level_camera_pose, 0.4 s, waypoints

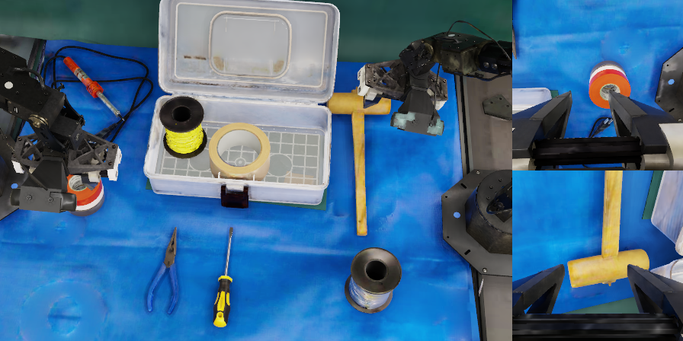R 229 1117 813, -27 95 13, -96 -27 1, 62. L -281 1036 607, -1 100 1, -100 -1 9, 32. Camera 1200, 0 85 52, 100 0 0
R557779453473595513404473501062 L430759402499600501400499509032

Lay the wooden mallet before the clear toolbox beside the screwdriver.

R551793454473595512404473499063 L430759402499600501400499509033
